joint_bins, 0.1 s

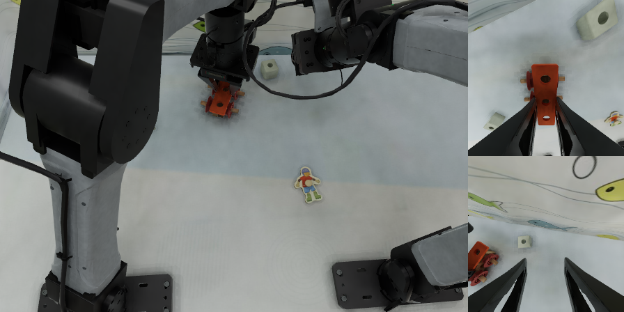R joints 15 92 57 -20 3 5, 393 -130 98, 57 10 -82, 16 -99 -1, 56. L joints -29 122 99 -66 1 -8, 358 28 59, 0 -1 -100, -35 -94 1, 30. Camera -8 50 574, 40 -5 -92, -7 -100 3

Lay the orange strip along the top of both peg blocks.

128 128 128 128 128 128 145 128 128 126 130 128 128 49
